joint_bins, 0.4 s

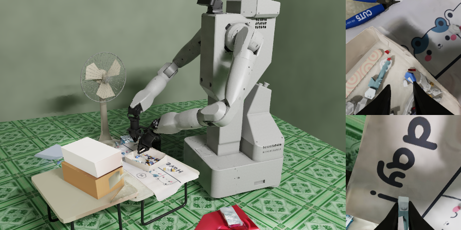R joints -33 -40 66 76 42 9 64, 524 -227 44, -1 1 -100, 70 71 1, 12. L joints 33 25 -76 -79 79 21 -35, 548 -32 61, 50 -27 -83, -29 -95 13, 27. Camera 958 1705 940, -32 -88 -34, -94 34 0

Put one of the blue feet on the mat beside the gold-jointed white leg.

128 128 128 128 128 128 128 23 128 124 126 136 126 125 131 77
